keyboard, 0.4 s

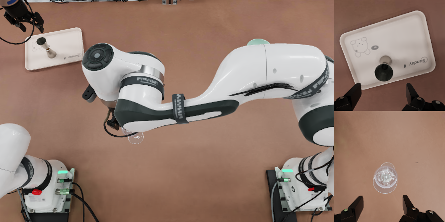R -151 756 273, 0 100 -1, 42 1 91, 70. L -615 841 721, 0 100 -1, 100 0 -6, 77. Camera 1040, -1 93 36, 100 1 0

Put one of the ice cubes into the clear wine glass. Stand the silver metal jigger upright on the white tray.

L> r1
